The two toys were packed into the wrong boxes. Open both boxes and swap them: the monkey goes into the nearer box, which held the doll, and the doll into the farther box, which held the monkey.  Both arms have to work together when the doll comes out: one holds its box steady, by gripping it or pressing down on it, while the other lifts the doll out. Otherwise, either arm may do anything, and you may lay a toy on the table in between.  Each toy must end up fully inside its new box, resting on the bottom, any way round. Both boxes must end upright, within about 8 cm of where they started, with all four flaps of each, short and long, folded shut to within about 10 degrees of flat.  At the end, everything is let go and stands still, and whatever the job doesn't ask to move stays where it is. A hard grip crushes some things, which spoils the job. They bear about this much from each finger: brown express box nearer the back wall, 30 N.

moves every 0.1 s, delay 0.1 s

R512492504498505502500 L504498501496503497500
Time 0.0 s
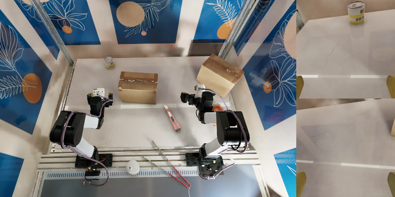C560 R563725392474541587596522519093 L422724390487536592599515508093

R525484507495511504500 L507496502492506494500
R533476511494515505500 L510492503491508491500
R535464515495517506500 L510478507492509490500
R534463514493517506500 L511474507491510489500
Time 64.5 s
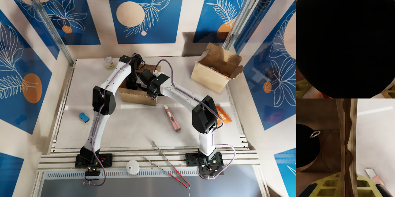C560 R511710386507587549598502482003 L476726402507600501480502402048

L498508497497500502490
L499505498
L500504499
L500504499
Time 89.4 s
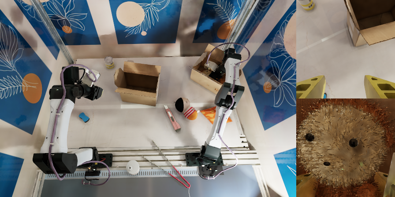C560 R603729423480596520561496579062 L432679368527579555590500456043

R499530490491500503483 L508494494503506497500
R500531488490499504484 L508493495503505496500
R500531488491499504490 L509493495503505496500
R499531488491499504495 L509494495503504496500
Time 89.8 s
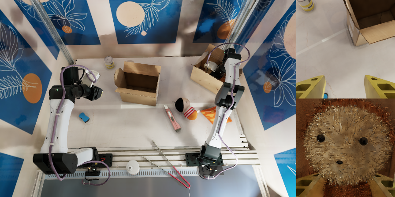C560 R603729423480596521561495579044 L431679368528579555589500454043

R499532487490499504500 L507495496502504497500
R498532487490499504500 L505496498501503498500
R498531487490499504500 L503498500
R498531487490499504500
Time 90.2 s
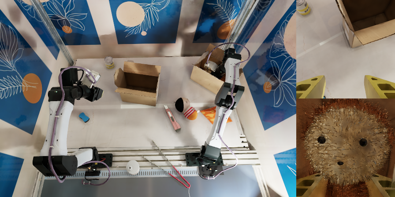C560 R603729423480596521561495579042 L433677367532577555587499451043

R497531488490499504500
R496530488490499504500
R497529487490499503500
R498529487490499503500
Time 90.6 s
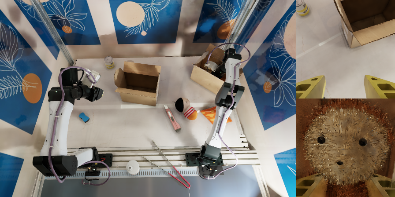C560 R604729424479596521561496579041 L434677367533577555587499450043

R498529487490499503500
R497529487490499503500
R497529487490499503500
R497529487490499503500
R497529487490499503500
R497529487490499503500
R497529487490499503500
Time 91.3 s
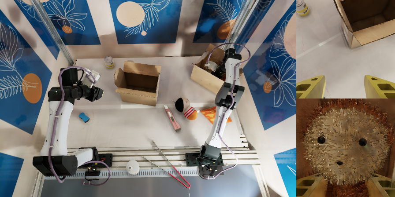C560 R604730424479596521561496579041 L434677367533577555587499450042

R497529486490499503500
R500500500500500500500 L500500500
hold
hold
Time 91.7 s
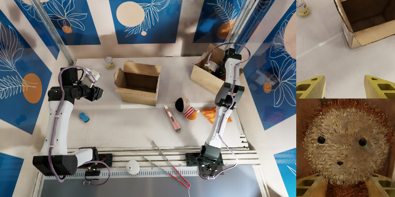C560 R604730424479596521561496579041 L434677367533577555587499450042

hold
R501501499
R501501499
hold
R501501499
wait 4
R499496497499500500521
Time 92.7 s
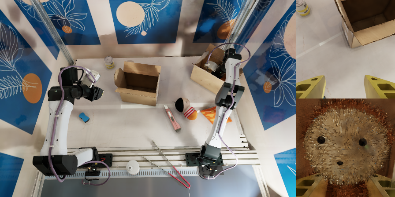C560 R604730424479596521561496579041 L433677367532577555587499451042

R498491495498500501521
R497494489496501504513
R496498483494503507500
R496499483494503509500
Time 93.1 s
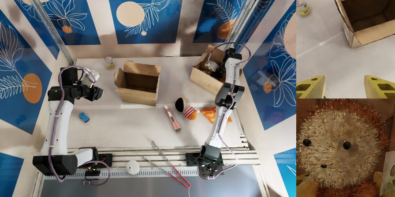C560 R603729423479596520561497579061 L433677367532577555587499451042

R496498482494504510500
R497496481494505509500
R497496480493505509500
R497494480493505508500
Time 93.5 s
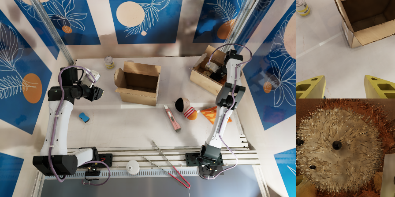C560 R603730421472594518562503579062 L433677367532577555587499451042

R497494479492505508500
R496493481493505507500
R496493487495504504500
R496493493497503501500
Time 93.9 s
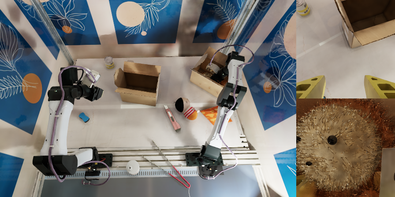C560 R603731418468594515563508577062 L433677367532577555587499451042

R497493496498502499500
R497492496
R500492495499503499500
R500492495499503499500
R500492495499503499500
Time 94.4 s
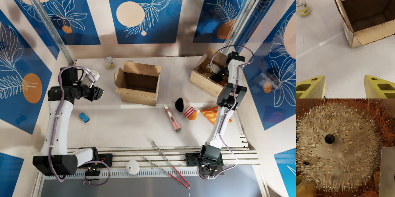C560 R603731418468594515563509577062 L433677367532577555587499451042

R500492496498503499500
R500491496498503499500
R500491496
R500491497
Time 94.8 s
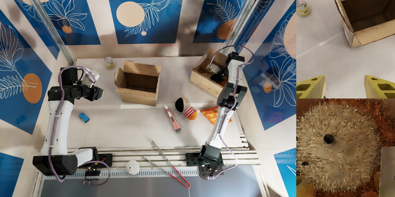C560 R603731417468594515564510576062 L433677367532577555587499451042

R500492498
R499491501
R499490505504499500500
R499491506504499500500
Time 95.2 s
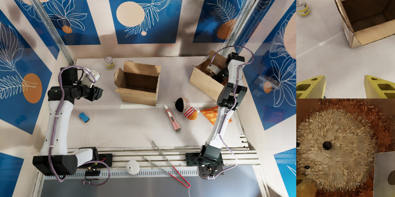C560 R603732415469595511566512575062 L433677367532577555587499451042

R499491506504499500500
R499491506504499500500
R499493505504499500500
R499495505503499501500
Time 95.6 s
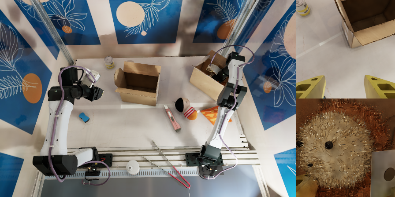C560 R603730415470595512566511575062 L433677367532577555587499451042

R499498504
R499502503
R498505501
R498506500
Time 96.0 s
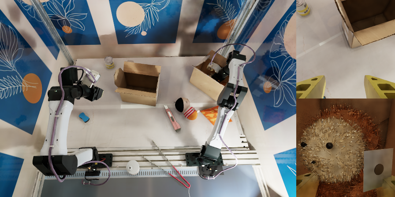C560 R603728416470594515566509575062 L433677367532577555587499451042

R498506500
R499506500
R500506500
R500506500
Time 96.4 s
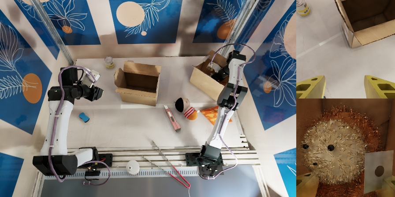C560 R603728417469594515565509575062 L433677367532577555587499451042

R500506500
R502503496497502495500
R503500493495504489500
R505495495495506487500
R508485499497509485500
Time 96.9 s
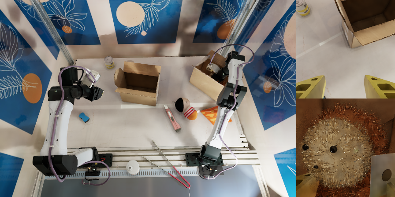C560 R602730416471595512565510575062 L433677367532577555587499451042

R509480500499508487500
R510480500501507490500
R510480500501506492500
R509481499502505493500
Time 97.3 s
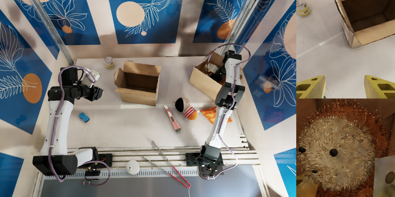C560 R602730416478597510568508573062 L433677367532577555587499451042

R509481500502505494500
R508483499501504494500
R506485499501503495500
R504489499501502497500
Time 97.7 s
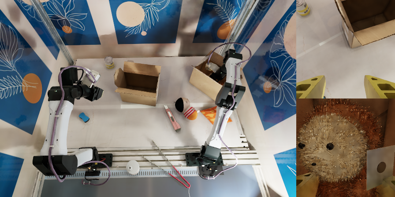C560 R604727416481598512570505571062 L433677367532577555587499451042

R502494499
hold
R499502499
R499502500
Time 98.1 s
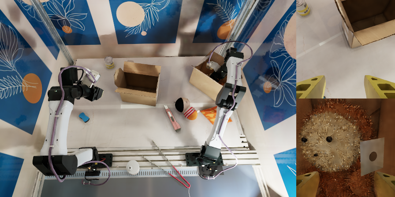C560 R604725415484598513572503570062 L433677367532577555587499451042

R499502500
R499502500
R499502500
R499502501
R499502501
R499502500
R500502500
R500516495495499501494
R501530489491499502494
R501536487489499502500
R506533497494499500494
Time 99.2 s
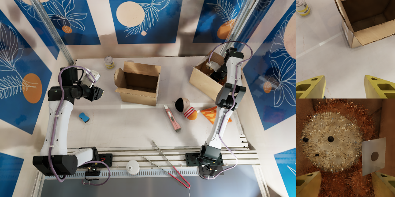C560 R604725415484598512572503570057 L433677367532577555587499451042

R511530505497499498494
R512526507499499498500
R515523510501499497493
R516520512503499496493
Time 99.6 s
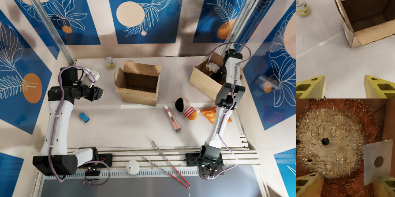C560 R605728415484598510572505570050 L433677367532577555587499451042

R511516508502499496521
R507515504501499497524
R504514499499499498513
R503511496
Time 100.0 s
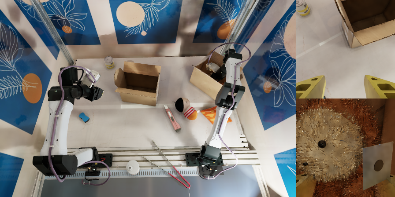C560 R605729416485598511572503570068 L433677367532577555587499451042

R503504496499500499500
R501500496
R500498495
R500498495
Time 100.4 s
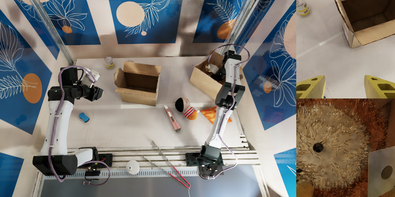C560 R605731415485598510572504570068 L433677367532577555587499451042

R501498496
R502499499
hold
hold
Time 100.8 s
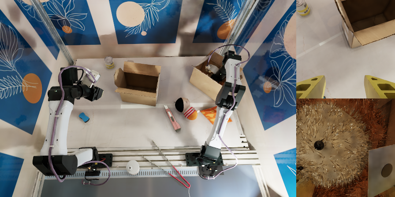C560 R605731415485598509572504570068 L433677367532577555587499451042

R502499499
hold
hold
hold
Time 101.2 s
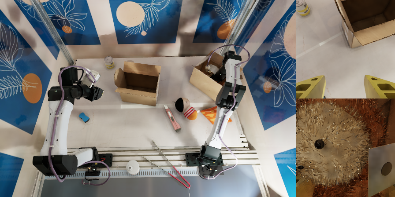C560 R605731414486598510572503570068 L433677367532577555587499451042

hold
hold
R505499504501500499492
R510498508503500497492
R513499510504500496483
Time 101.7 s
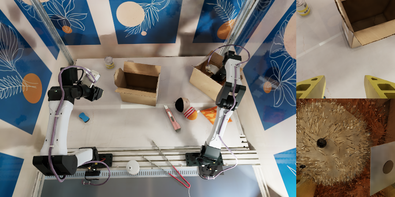C560 R605731414486599510572503570064 L433677367532577555587499451042

R515501512504500496486
R515500513505500495483
R515501513505500495487
R512504509503500496492
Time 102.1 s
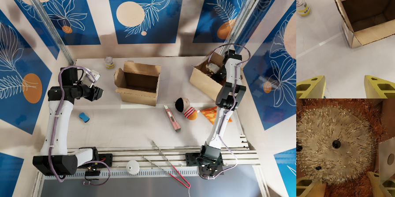C560 R606729416488599512572500570042 L433677367532577555587499451042

R509505506502500497500
R508503505502500497500
R508502504
R504503500500500499515
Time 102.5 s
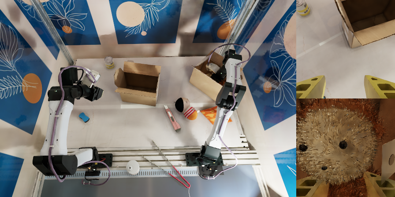C560 R607729416489599513571499570037 L433677367532577555587499451042

R501503497499500501515
R498504495498500502508
R496504494497500503500
R494504493497500504500
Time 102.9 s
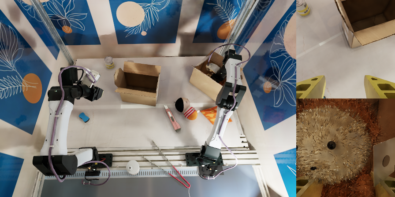C560 R607729416490599513572498570051 L433677367532577555587499451042

R494503492496500505500
R495504493496500505516
R495505495497500504516
R495505497498500504509
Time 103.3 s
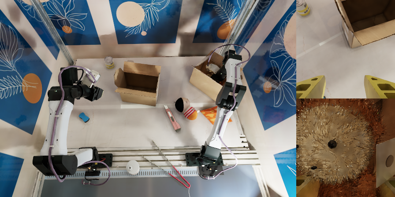C560 R607729415489599512572499570062 L433677367532577555587499451042

R496504499498500504500
R496504499499500504500
R496504499499500504500
R496504499499500504500
R496504499499500504500
R497504499499500504500
R497504499499500503500
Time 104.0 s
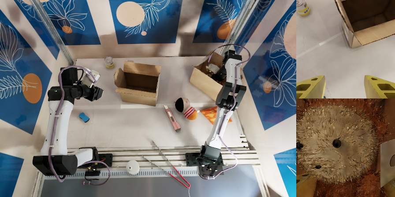C560 R606729415488599511571500570067 L433677367532577555587499451042

R498504499
R498504500
R500504500
R500504500
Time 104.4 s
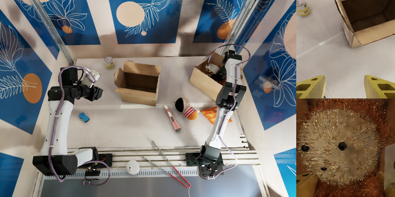C560 R605729415486598511571502570067 L433677367532577555587499451042

R500504500
R500504500
R501504500
R500504500
R500503500
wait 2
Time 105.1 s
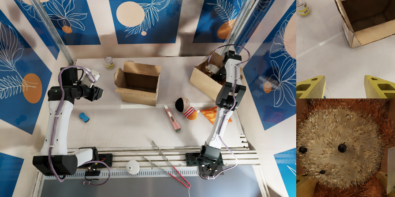C560 R605730415486598510571503570067 L433677367532577555587499451042

hold
R505506501
R509512502501501499500
R508517501
R508519500500500499500
R507521498
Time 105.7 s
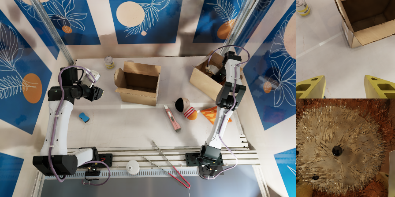C560 R606733415486598510571503570067 L433677367532577555587499451042

R505519497499500498500
R505518497
R505511497
R505505497501501497500
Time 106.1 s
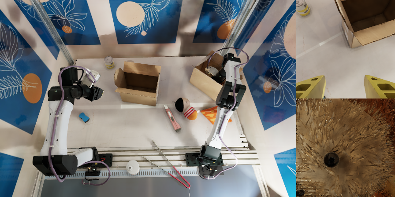C560 R606736414486598510571503570067 L433677367532577555587499451042

R505503498501501497492
R505502498501501497492
R503503497499501498483
R500504496498500499483
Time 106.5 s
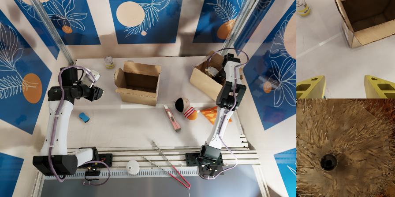C560 R606736414486598510571503570063 L433677367532577555587499451042

R498505495497500500483
R498505496498500500483
R499505495498501500492
R500505495498501500492
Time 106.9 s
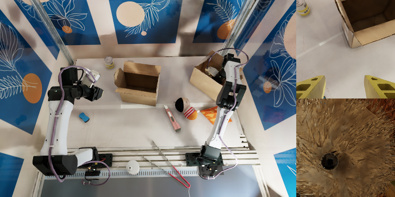C560 R606736414486598510571503570060 L433677367532577555587499451042

R500505495498501500492
R500505495
R499505495
R499505495
R499505495
R500504495
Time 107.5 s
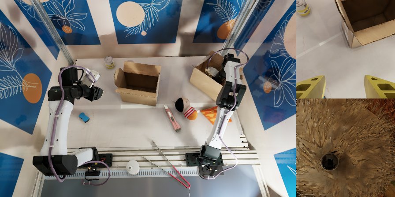C560 R606736414486598510571503570060 L433677367532577555587499451042

R500504495
R500504495
R499504496
R499504496
R494490495498501501490
R488475494498501502490
R486466495498501503490
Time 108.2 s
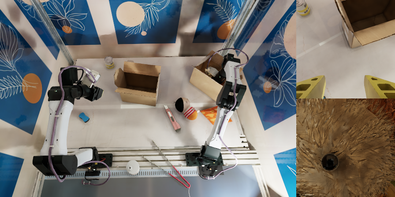C560 R606736414486598510571503570060 L433677367532577555587499451042

R484460497499501504490
R486448504505501503490
R489442506509501504490
R494436507514500504490
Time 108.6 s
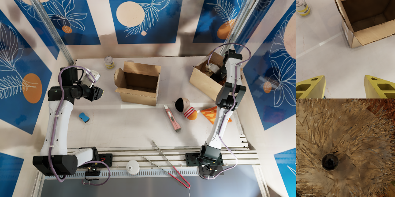C560 R604726414484598510571504570060 L433677367532577555587499451042

R498428510520499504490
R499423509524499506490
R499413508528498507490
R500424507525498505490
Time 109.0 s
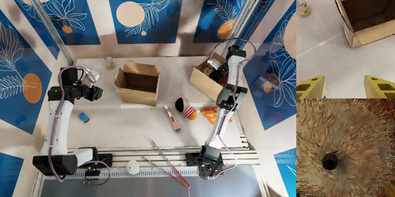C560 R602716415479596519571502570060 L433677367532577555587499451042

R499424506526497506490
R497427506527495508490
R491422505529494510490
R487414504531494510490
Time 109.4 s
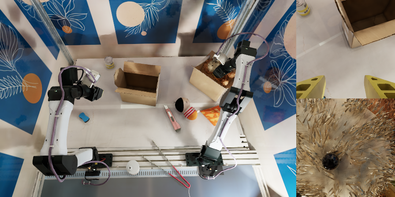C560 R603700415471589535571496570060 L433677367532577555587499451042

R487426504526495507490
R467430503523493505490
R451435501519492505490
R446441498517493504490
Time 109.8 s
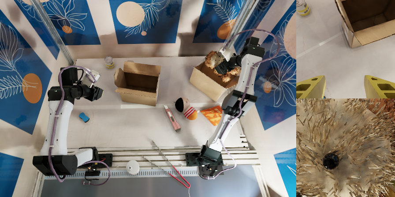C560 R599687414463581546570492571060 L433677367532577555587499451042

R441443496515493504490
R448448495514494503490
R455452495513496502490
R457458494512497502490
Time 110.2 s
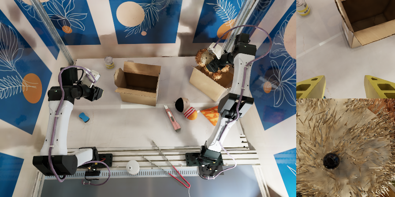C560 R582679412457578546564491576060 L433677367532577555587499451042

R458461493511498501490
R457461493511498501490
R458460493512498501490
R459461493511498501490
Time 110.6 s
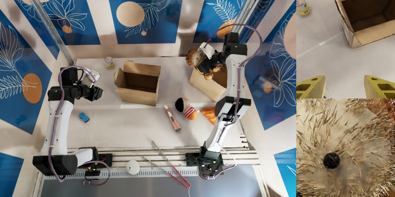C560 R568676409452577543560493580060 L433677367532577555587499451042

R460463492511499501490
R460463493511499501490
R460464492511499501490
R459463493511499502490
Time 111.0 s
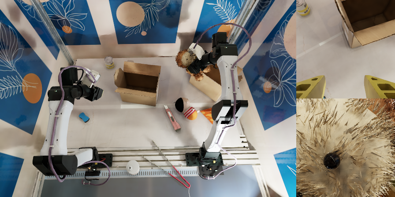C560 R553674405448576539555495583060 L433677367532577555587499451042

R459465492511499502490
R459465492511499502490
R459465494511499503490
R459465497511499504490
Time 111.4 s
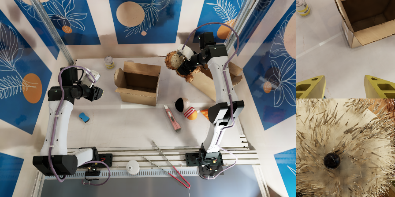C560 R539672401445576534551498586060 L433677367532577555587499451042

R459464499511499504490
R472464503513501504490
R471466505512501504490
R467473504510500504490
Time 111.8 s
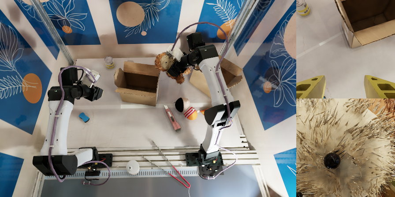C560 R526670397442576531546499589060 L433677367532577555587499451042

R459473503510498505490
R466475505510499505490
R466477507509499506490
R465477508509498507490
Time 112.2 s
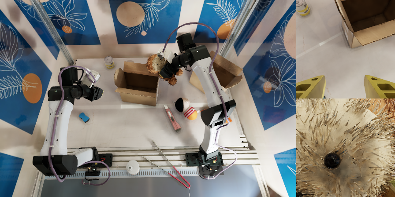C560 R515670394440575527542501591060 L433677367532577555587499451042

R457476507509497508490
R462476506509497507490
R461481508509495509490
R461484510508493510490
